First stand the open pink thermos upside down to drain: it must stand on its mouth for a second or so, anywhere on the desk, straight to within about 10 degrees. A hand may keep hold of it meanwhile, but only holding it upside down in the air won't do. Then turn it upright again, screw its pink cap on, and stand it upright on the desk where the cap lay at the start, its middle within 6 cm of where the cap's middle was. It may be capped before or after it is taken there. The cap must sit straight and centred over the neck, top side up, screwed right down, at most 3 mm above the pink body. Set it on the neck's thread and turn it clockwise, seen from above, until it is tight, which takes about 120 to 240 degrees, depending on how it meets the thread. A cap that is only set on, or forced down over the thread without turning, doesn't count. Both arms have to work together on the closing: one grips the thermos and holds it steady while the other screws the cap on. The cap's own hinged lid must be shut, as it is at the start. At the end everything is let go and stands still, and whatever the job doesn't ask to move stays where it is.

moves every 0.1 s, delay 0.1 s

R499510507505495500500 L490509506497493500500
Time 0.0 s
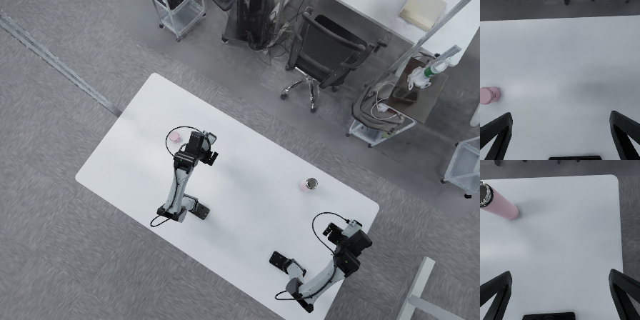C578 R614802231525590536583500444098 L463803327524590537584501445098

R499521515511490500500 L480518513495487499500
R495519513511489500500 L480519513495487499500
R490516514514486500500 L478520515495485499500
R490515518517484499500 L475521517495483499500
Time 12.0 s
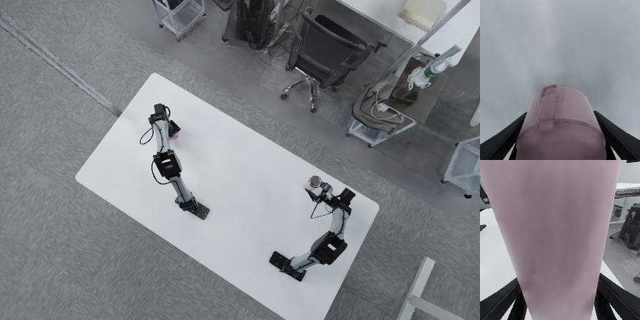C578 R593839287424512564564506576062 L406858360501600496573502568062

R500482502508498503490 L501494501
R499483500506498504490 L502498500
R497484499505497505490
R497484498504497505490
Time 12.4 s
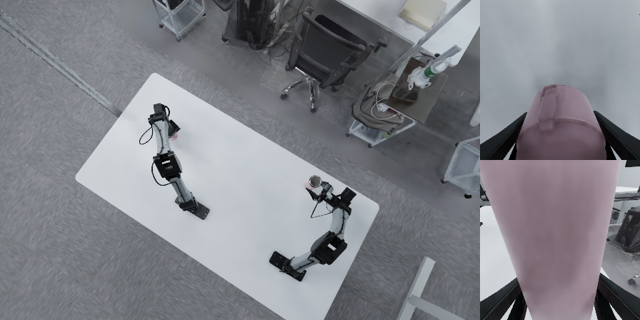C578 R594839288424511564565503576062 L406856360501600498573501568062

R497484498505497505490
R498483500507497503490
R499483501508497503490
R500483502508498503490
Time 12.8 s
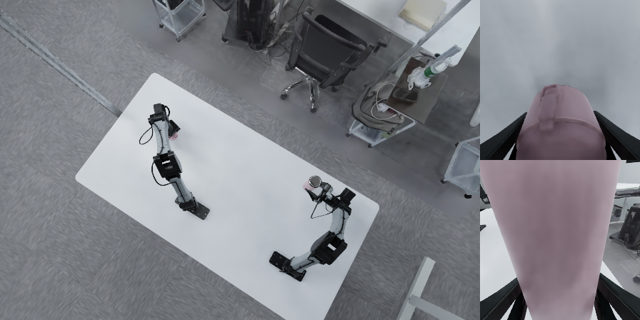C578 R593840287424512564564507576062 L406857360501600498573501568062

R500482503509498502490
R500482502508498503490
R498483500505497505490
R497484498504497506490
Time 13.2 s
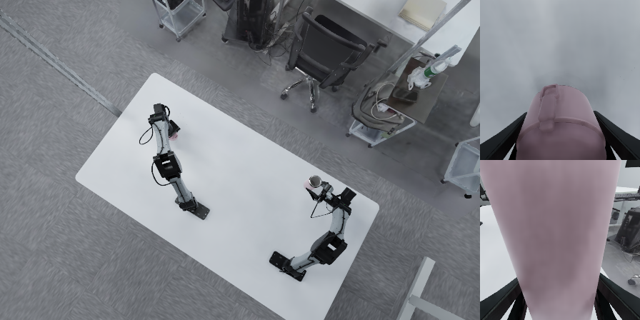C578 R594839288424511564565503576062 L406857360501600498573501568062

R497484498487499519490
R498483500471501532490
R500482503459502542490
R502481504453504547490
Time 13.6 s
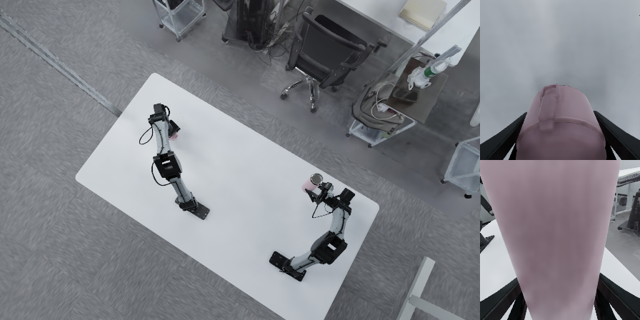C578 R593840286423512563562539568062 L406856360501600498573501568062

R502482504449504549490
R501481504447505551490
R502481505447505551490
R502481505446505552490
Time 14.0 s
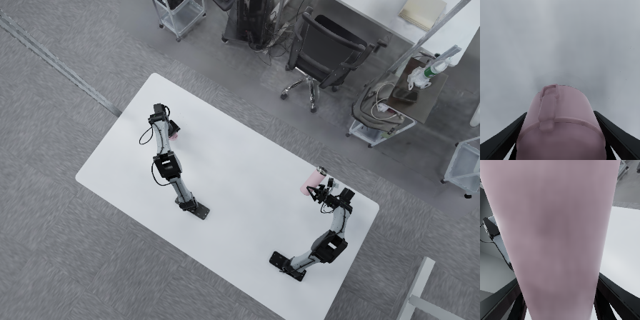C578 R592840286422512562534591525062 L406856360501600498573501568062

R502481505445506553490
R503481506445506552490
R502480506445506553490
R502480505445506553490
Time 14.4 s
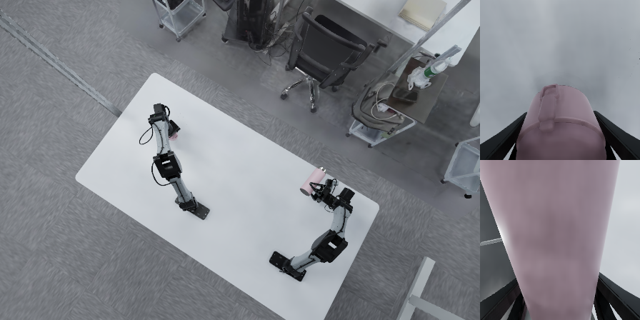C578 R592840286422512562486593465062 L406856360501600498573501568062

R502481505445506553490
R502480504444506553490
R501481504444506553490
R501481504444506553490
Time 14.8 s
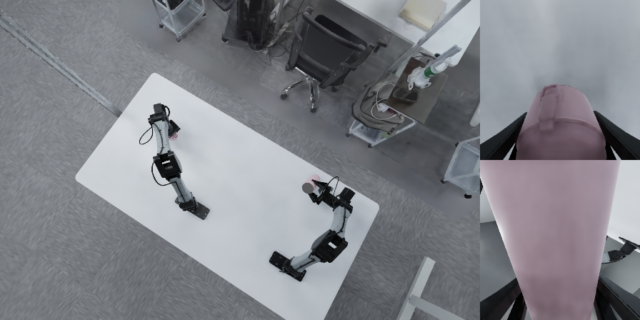C578 R593840286422512562447540426062 L406856360501600498573501568062

R501491504462504540490
R501501503480502526490
R498508500491500517490
R497513498495499513490
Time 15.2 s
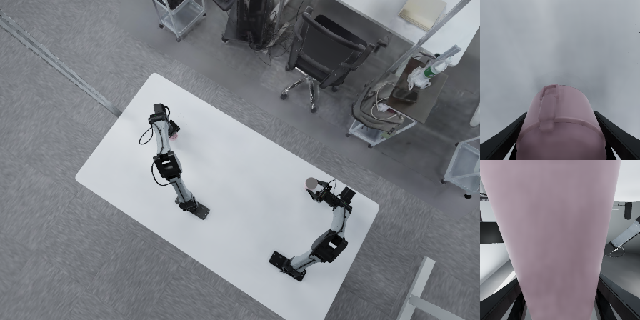C578 R594842287423511563437500423062 L406856360501600498573501568062

R497510499499499510490
R497508499501499507490
R497508498500499506490
R497512498498499506490
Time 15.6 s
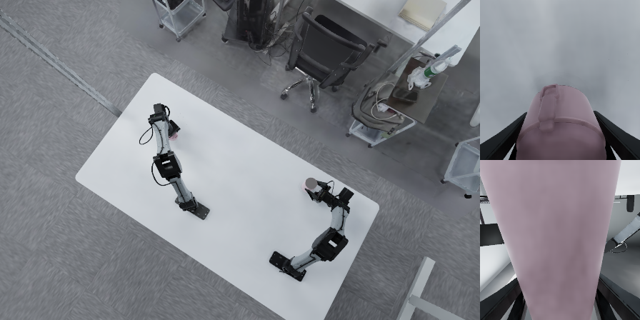C578 R594844287422507563437499422062 L406856360501600498573501568062

R497515498498499505490
R497518498497499504490
R496518498497500503490
R496518499497500502490
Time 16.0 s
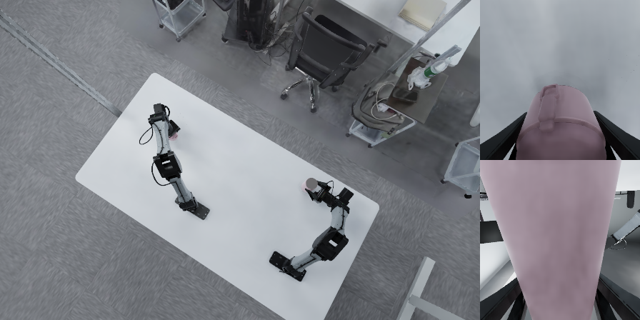C578 R594844287422503563437498422062 L406856360501600498573501568062

R496518499495500502490
R496512499494500502490
R496507500494500501490
R496508500494500501490
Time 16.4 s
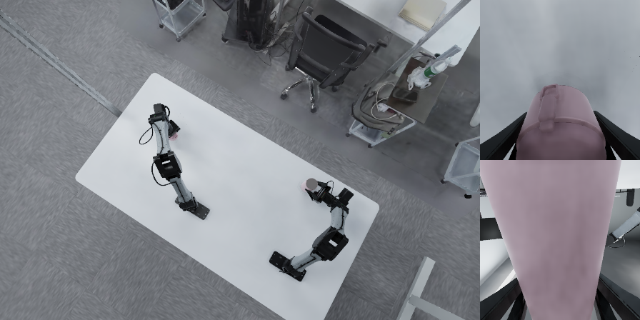C578 R594844287422502562438499422062 L406856360501600498573501568062

R496508500495500500490
R497508501495500500490
R497508501496500499490
R497508502496500499490
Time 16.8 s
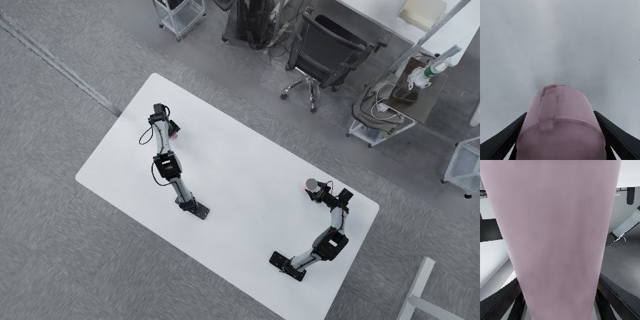C578 R594844287422501562438497422062 L406856360501600498573501568062

R497507502496500499490
R498508502496500499490
R498508502496500499490
R498508502496500499490
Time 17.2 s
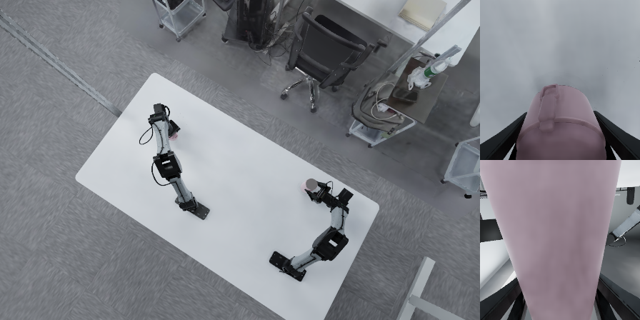C578 R594844286422502562438497422062 L406856360501600498573501568062

R498507503497500499490
R498508503497500499490
R498508503497500499490
R498508502496500499490
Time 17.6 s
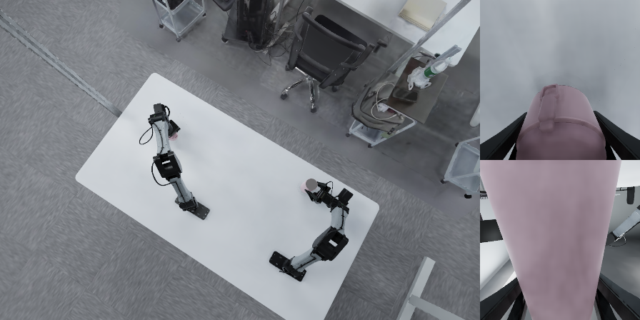C578 R594844286422502562438496422062 L406856360501600498573501568062

R498508502496500499490
R498508502497500499490
R498495503497500499490
R498482503497500499490
R498467503497500499490
R498453503
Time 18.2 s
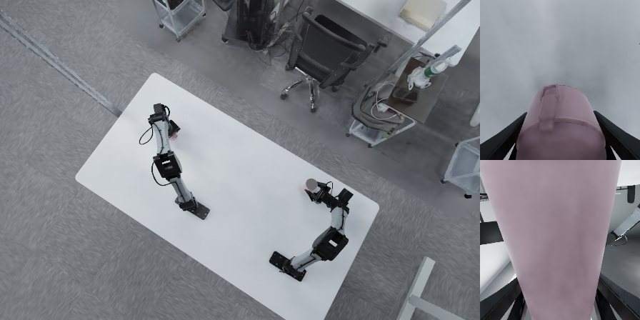C578 R593844286422504563437491423062 L406856360501600498573501568062

R499447504503499497490
R500458505508499496490
R499475504510498497490
R498483503526497484490
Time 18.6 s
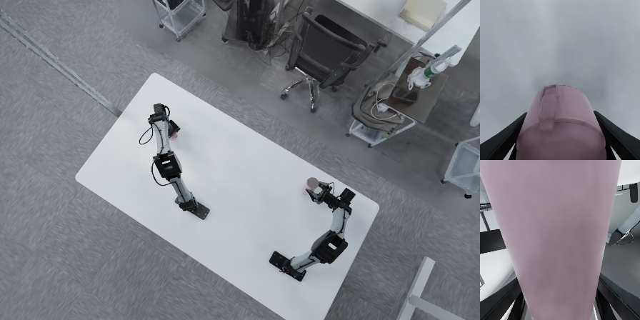C578 R594839286423508563436489424062 L406856360501600498573501568062

R497483502542495471490
R495483499553494462490
R494481498560493456490
R494479499565492452490
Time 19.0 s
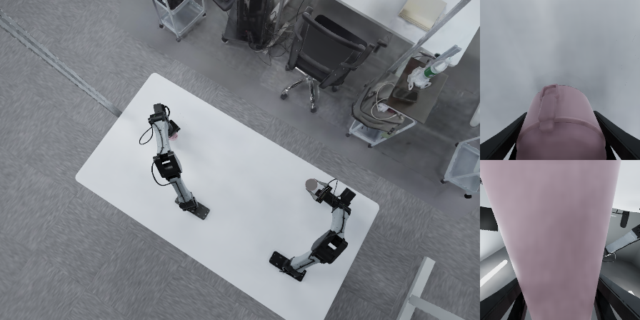C578 R595841287424508564443537427062 L406856360501600498573501568062

R494477498568492450490
R494477499570492449490
R494476499571492448490
R494475498570492449490
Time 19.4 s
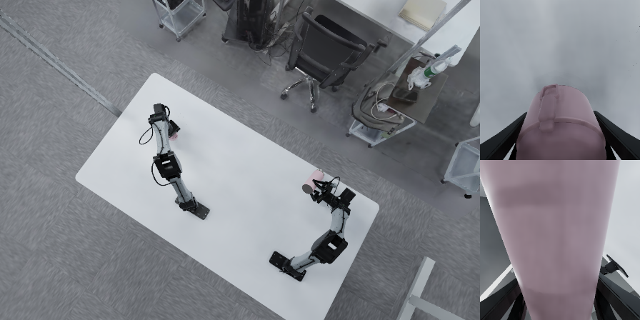C578 R595842288424509564479591463062 L406856360501600498573501568062

R493474497570491449490
R493473497570491448490
R494473498571491447490
R494472498572491447490
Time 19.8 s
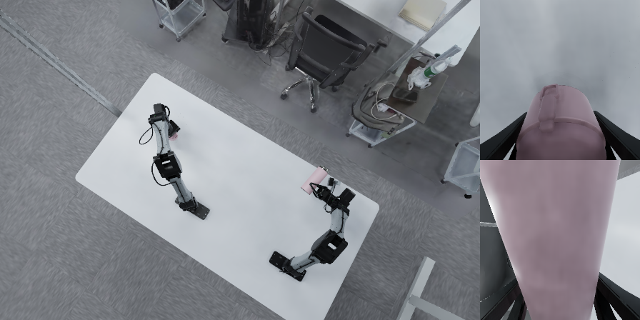C578 R595842287424509564527595518062 L406856360501600498573501568062

R495471499573491446490
R495471500573491446490
R495471500573491446490
R481474500557490461490 L509489499
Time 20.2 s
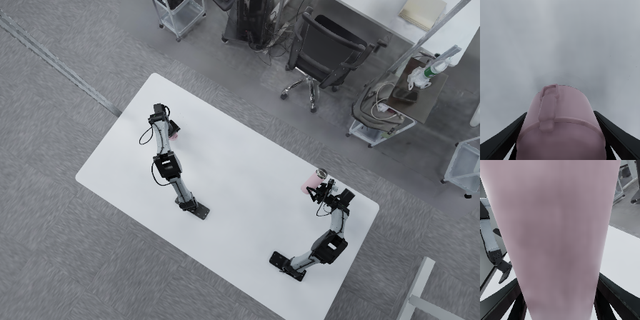C578 R594843287424509564561545566062 L406856360501600498573501568062

R466477500539488476490 L518478497
R457479499524487487490 L522471498
R453481497516486494490 L528466501504499501490
R455481496513487497490 L531465502505499502490
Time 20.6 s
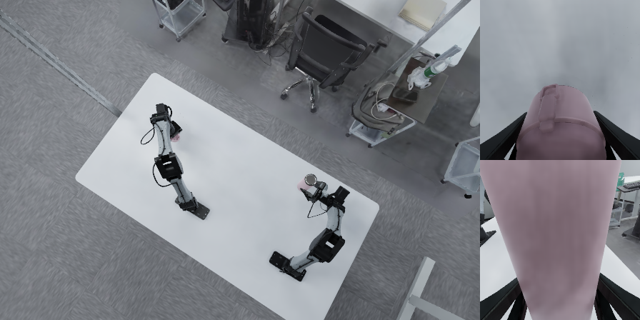C578 R584844287418509557558516580062 L412851357501600495573503568062

R455482496512487498490 L533466500504498501490
R466481497511490499490 L524474502504498501490
R465482496510490500490 L525477500504498501490
R463483496509489501490 L529477497503498501490
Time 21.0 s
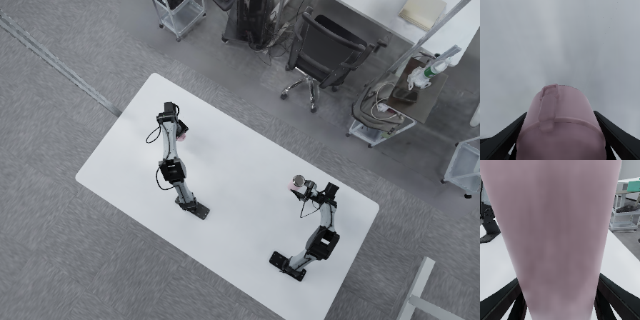C578 R572845287413509548549512586062 L421843355501600497573502568062

R456484496509487501490 L536475494
R465482497509490501490 L527479497
R466484496508490502490 L526481496503498501490
R464486496506489503490 L529481494502497501490
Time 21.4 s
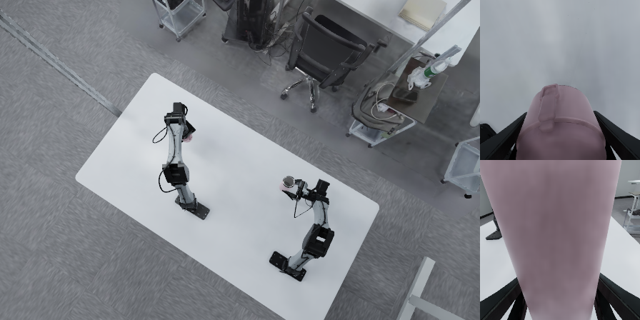C578 R560846287409510539540509591062 L431837352500600497573502568062

R456487496505487504490 L536479490
R465486497505489504490 L528482495503498500490
R466489497504489504490 L526483494503497500490
R465492497503489504490 L529483491503497500490
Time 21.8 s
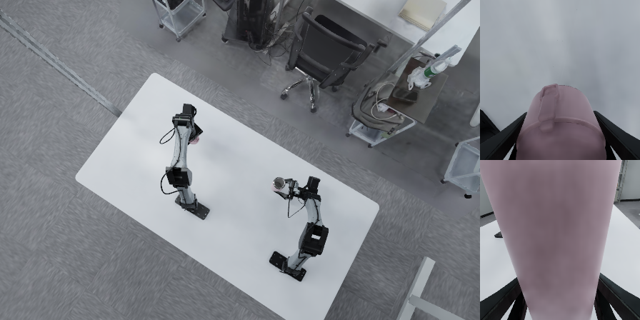C578 R549846286405509529530507595062 L441833348500600496573502569062

R457495498503487504490 L536482487502498501490
R466494499503489504490 L528485491502498501490
R468494501502489504490 L527486490503497500490
R467493503503489505490 L529487488504497500490
